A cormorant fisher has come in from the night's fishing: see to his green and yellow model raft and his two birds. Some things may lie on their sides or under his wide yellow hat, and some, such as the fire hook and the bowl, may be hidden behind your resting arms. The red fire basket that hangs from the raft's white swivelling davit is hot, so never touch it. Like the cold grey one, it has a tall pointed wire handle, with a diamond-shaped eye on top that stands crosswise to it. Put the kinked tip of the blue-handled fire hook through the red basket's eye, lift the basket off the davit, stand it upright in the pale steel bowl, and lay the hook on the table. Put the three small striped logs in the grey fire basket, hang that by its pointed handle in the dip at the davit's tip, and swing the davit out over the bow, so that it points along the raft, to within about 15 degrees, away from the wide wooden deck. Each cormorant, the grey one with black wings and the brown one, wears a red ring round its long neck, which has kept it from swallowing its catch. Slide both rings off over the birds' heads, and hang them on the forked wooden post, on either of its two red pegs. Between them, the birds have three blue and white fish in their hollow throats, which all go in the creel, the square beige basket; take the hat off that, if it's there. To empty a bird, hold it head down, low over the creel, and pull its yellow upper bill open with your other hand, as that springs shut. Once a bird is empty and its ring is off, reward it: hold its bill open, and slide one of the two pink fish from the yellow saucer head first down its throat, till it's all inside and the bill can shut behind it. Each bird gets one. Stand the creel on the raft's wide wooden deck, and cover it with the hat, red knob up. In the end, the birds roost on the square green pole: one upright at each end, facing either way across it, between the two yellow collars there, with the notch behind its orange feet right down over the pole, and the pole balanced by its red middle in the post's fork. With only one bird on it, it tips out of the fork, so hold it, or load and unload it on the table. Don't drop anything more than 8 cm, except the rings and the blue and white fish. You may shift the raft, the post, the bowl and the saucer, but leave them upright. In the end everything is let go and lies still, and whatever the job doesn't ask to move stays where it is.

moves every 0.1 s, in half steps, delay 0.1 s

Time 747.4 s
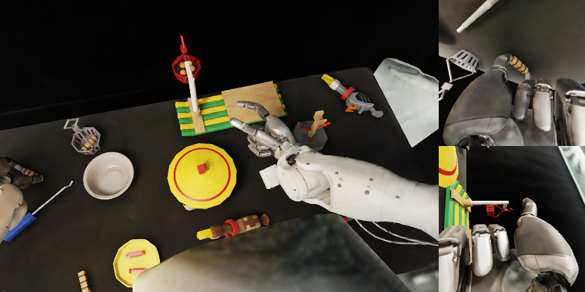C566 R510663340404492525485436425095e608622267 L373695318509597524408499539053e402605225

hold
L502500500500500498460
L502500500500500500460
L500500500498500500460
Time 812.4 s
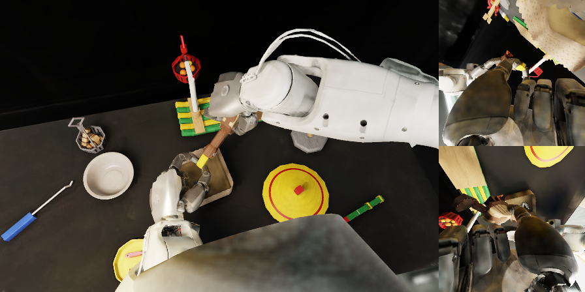C566 R507654333511598515576502435027e593580284 L490667314559542569424500565015e437652193

R501506502493500504490
hold
hold
hold
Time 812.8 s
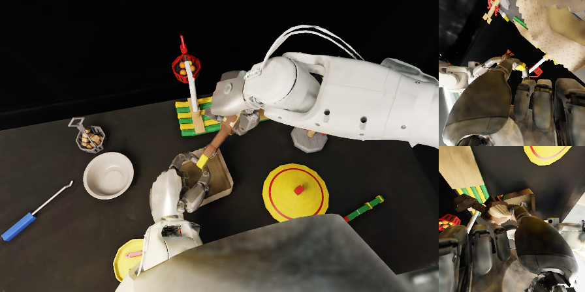C566 R507655333508599512576501435027e593581284 L490667314559542569424500565015e437652193

hold
L500500500500500500527
L500500500500500500527
L500500500500500500520
hold
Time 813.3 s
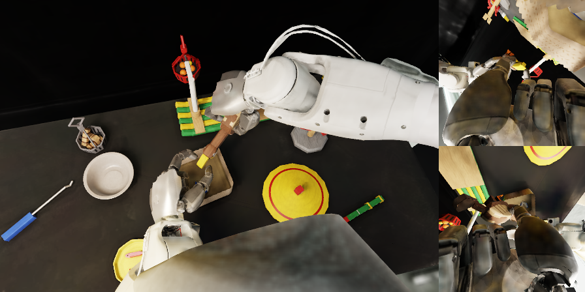C566 R507655333508599512576501435027e593581284 L490667314559542569424500565034e437652193

hold
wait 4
L489486487
L480470474
L471464474
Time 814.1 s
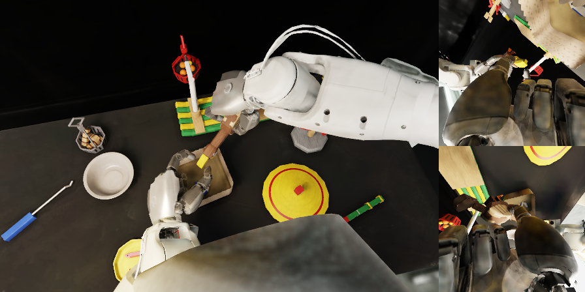C566 R507655333508599512576501435027e593581284 L489665312559541570424500565036e435651191

L467462475e496492460
L459454482e500494459
L454444487
L471468493
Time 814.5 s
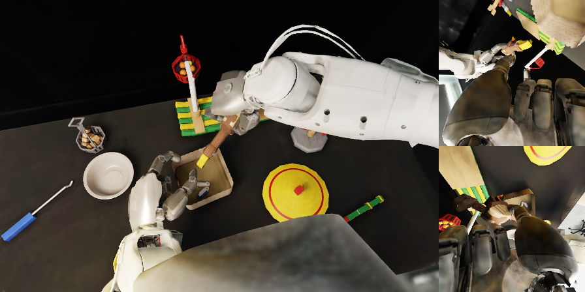C566 R507655333508599512576501435027e593581284 L481655307559541569424500565036e432649185

L492496498
L500502500
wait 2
R519474521
R540448545
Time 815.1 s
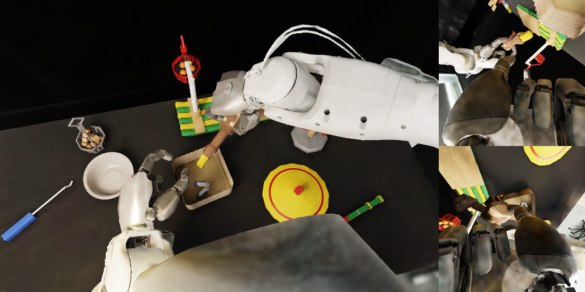C566 R508654334508599511576501435027e594581284 L478652307559542570424500565036e430648184

R527466531
R507494506
hold
hold
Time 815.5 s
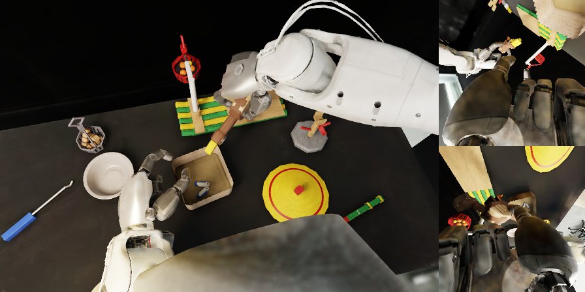C566 R512649339508599512576501435027e595579283 L478652307559542569424500565036e430648184

hold
R495508497497500505490e502508500
R484524488487504517490e506524501
R474540481473512533490e508546500
R468552480464520545490e511566499
R470558487462526554490e514578493
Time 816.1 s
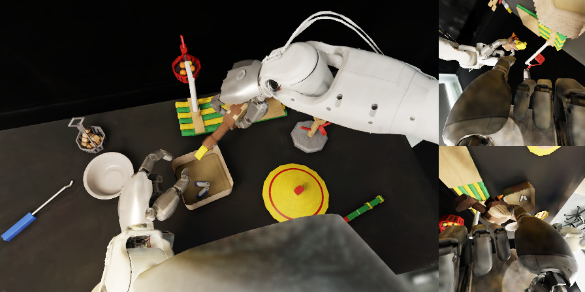C566 R508655336490599497571505430027e597586283 L478652307559542569424500565036e430648184

R482560498461536558490e518584486
R501562513462544554490e520586478
R522562528467550550490e519582472
R541564533473552543490e520572468
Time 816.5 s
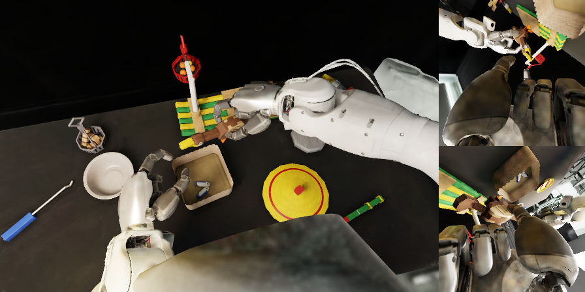C566 R505668337446582481544508411027e600603279 L478652307559542569424500565036e430648184

R552562531479548534490e518558469
R550552525484538523490e513542474
R533530516491522512490e508524485
R513510505497508503490e503508495
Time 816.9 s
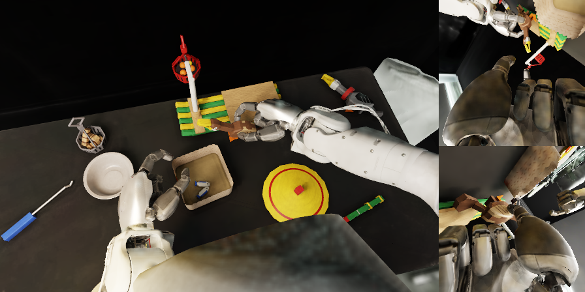C566 R515680343425566491513501401027e604615274 L478652307559542569424500565036e430648184

hold
hold
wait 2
R500516502e492510500
R500546502502500499490e478526499
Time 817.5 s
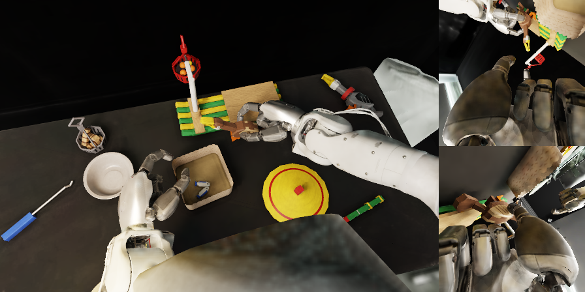C566 R516681344424565492510500401027e604616273 L478652307559542569424500565036e430648184

R499552498e474530498
R499526498e488514499
R499504498
hold
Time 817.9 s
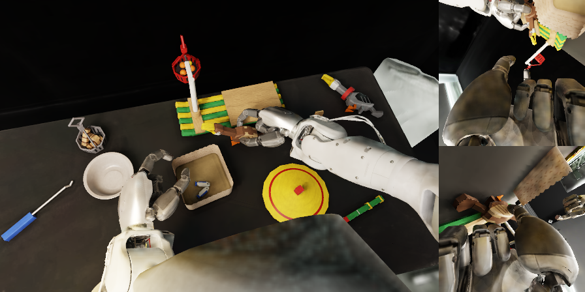C566 R516688344425566493511501401027e600620273 L478652307559542569424500565036e430648184

hold
hold
R500500500500500500520
R500500500500500500520
R500500500500500500515
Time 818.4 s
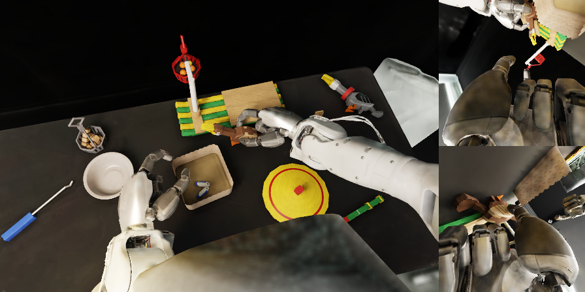C566 R516688343425565493511501401033e600620273 L478652307559542569424500565036e430648184

hold
hold
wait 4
R510484500
R522466503
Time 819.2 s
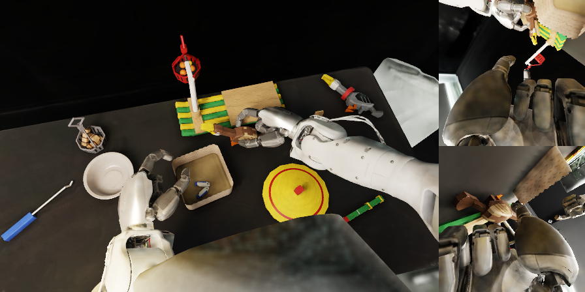C566 R516687343425565493511501401041e601619273 L478652307559542569424500565036e430648184

R519448505
R510436502
R504460501
R502492500
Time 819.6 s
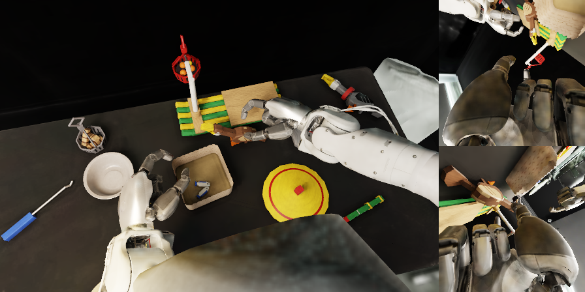C566 R519677344425565493511501401041e607614272 L478652307559542569424500565036e430648184

R500500500
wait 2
R494500501e498500501
R478496499498500493500e490496508
R457492498493498486500e482490516
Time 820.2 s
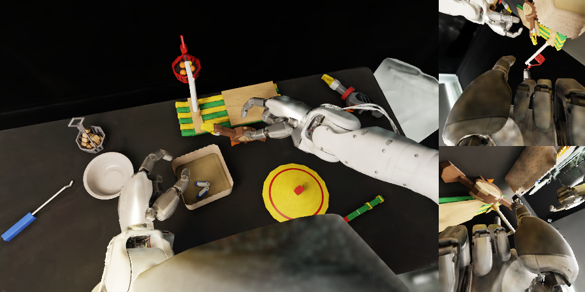C566 R518676344425566492510500401041e607613273 L478652307559542569424500565036e430648184

R441486496493496480500e472486522
R434482492495494472500e465482526
R432478491496494466500e460478529
R438474491501494463500e456474528
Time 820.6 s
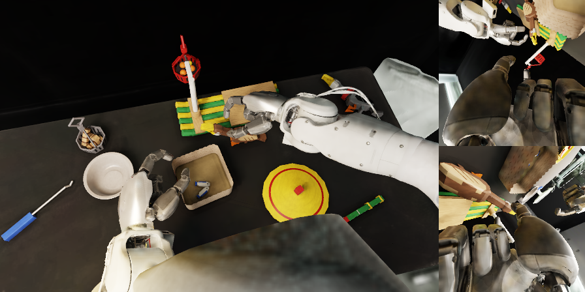C566 R506673343439578487513493401041e601610277 L478652307559542569424500565036e430648184

R447468489505496462500e458472527
R459466492510498461500e459470523
R470464497513498464500e462472520
R478464499514498468500e468474515
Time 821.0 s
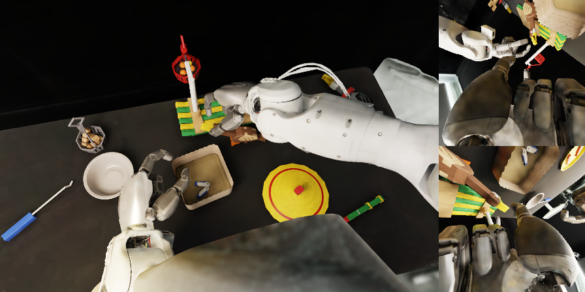C566 R496667341465593490513494401041e592604282 L478652307559542569424500565036e430648184

R486470499512500476500e475480510
R492480500510500486500e486488507
R496492501503500495500e495496503
hold
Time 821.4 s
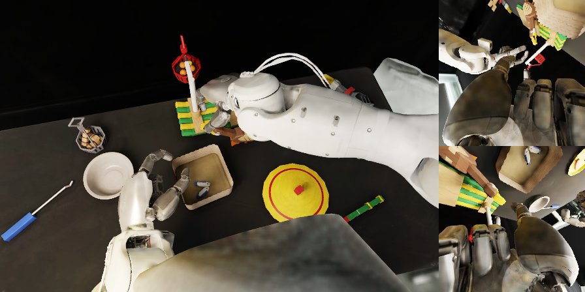C566 R494661341479598497513500401041e588600285 L478652307559542569424500565036e430648184

hold
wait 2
R494524501e492512500
R484566498e473532500
R483574496e469534499
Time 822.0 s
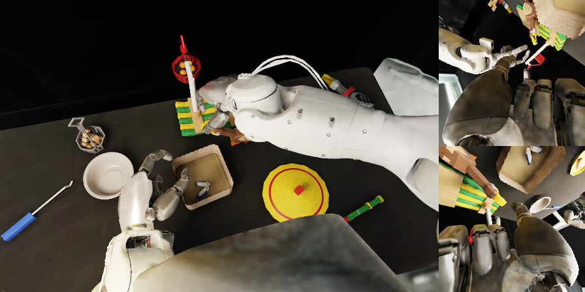C566 R493666341479598497512500401041e586602285 L478652307559542569424500565036e430648184

R491538496e484518498
R496506499
hold
hold
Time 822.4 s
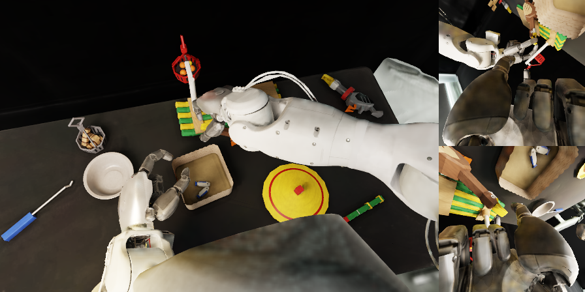C566 R491673341479598497512500401041e583606284 L478652307559542569424500565036e430648184

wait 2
R500500500500500500460
R500500500500500500460
R500500500500500500488
R500500500500500500489
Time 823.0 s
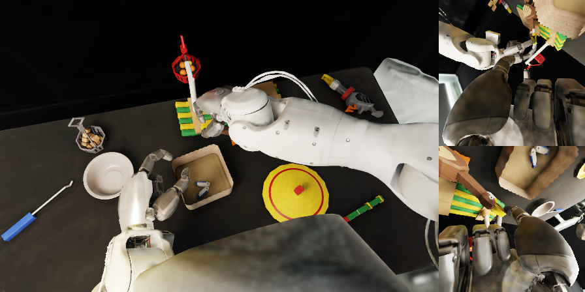C566 R491673341479598497512500401013e583606284 L478652307559542569424500565036e430648184

R500500500500500500489
R500500500500500500489
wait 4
R502496500499502514490
R504492501497502530490
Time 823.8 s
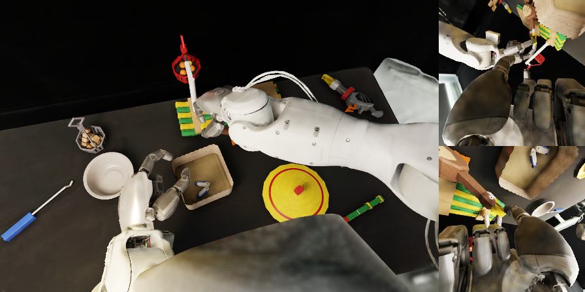C566 R491672341477597497512500401013e584606284 L478652307559542569424500565036e430648184

R508492502496500534490
R506492501495500536490
R506494499495500536490
R508494500496500534490
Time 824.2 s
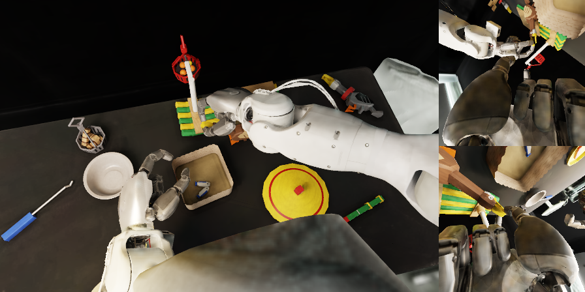C566 R491671341453588494512500401013e591610281 L478652307559542569424500565036e430648184

R510494502496502534490
R510494502496502534490
R510494502496500534490
R508496502496500534490
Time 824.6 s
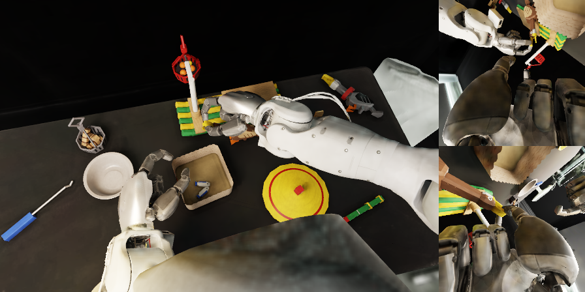C566 R493669341431572491512500401013e596616277 L478652307559542569424500565036e430648184

R508498502497500530490
R508498500498500526490
R506496501498502524490
R506498501496500524490
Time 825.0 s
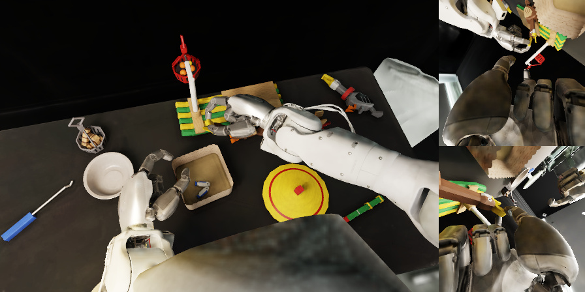C566 R495668341417555490512500401013e597621274 L478652307559542569424500565036e430648184

R506498501496500524490
R504498499497500522490
R504498499498500524490
R506498501498500524490
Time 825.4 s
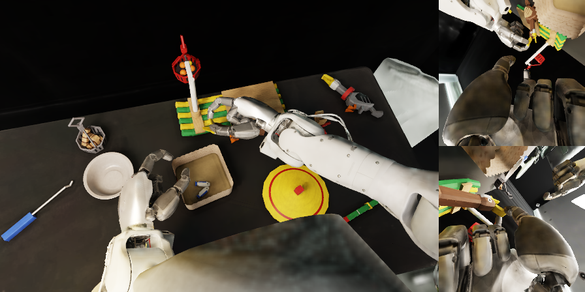C566 R496668341409539489512500401013e595626272 L478652307559542569424500565036e430648184

R506498501497500522490
R502500499499500512490
hold
hold
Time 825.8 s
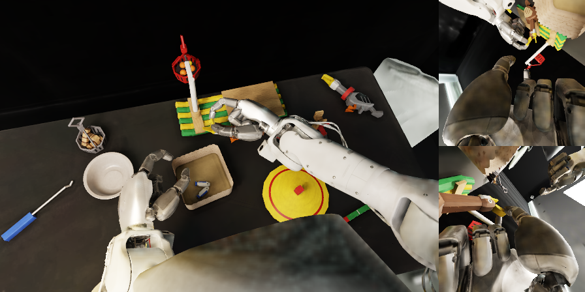C566 R497668341405528489512500401013e593629270 L478652307559542569424500565036e430648184

hold
hold
L492490498500500500484
L483480496500500500484
L488488497500500500494
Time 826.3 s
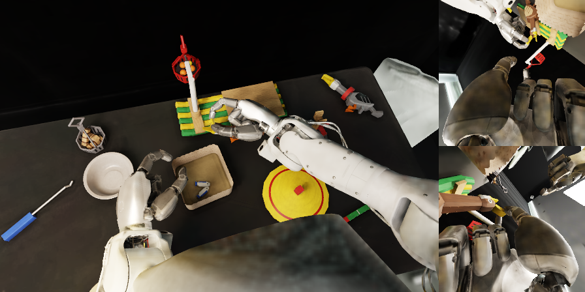C566 R497668341405528489512501401013e593629270 L477651306559542569424500565025e430647183

Le512506493
Le514506493
hold
hold
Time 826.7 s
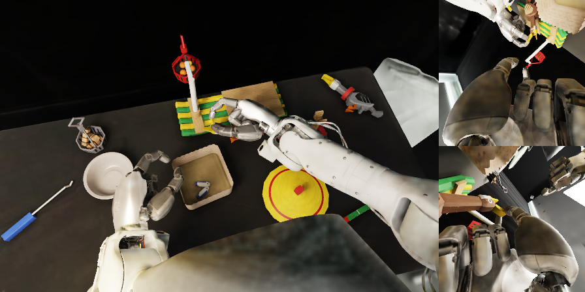C566 R497668341405528489512501401013e593630270 L476650306559542569424500565021e430647182

L505502497500504502500e493496502
L518512492502514509500e476488506
L533528481502528515500e456474512
L537544468503538519500e438460516
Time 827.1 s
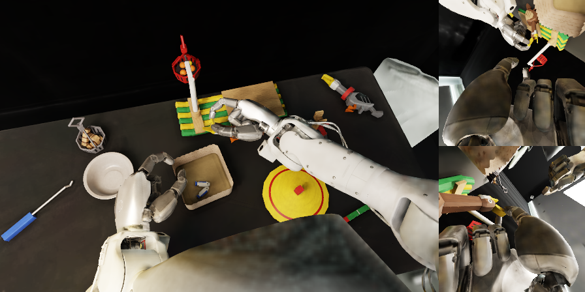C566 R497668341405528489512501401013e593630270 L480652305562544565429496571021e426645183

L530562454502544525500e426446517
L513578439497548528500e421432520
L486590424493548529500e420416517
L454596410490546531500e425404512
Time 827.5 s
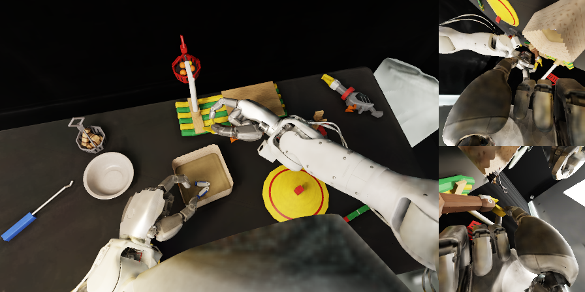C566 R497668341405528489512501401013e593630270 L485667293572556541459486590021e411632187

L423588405489540528500e435398506
L398574403486534525500e446396501
L385558406484528523500e458400496
L381538413485520521500e471408491
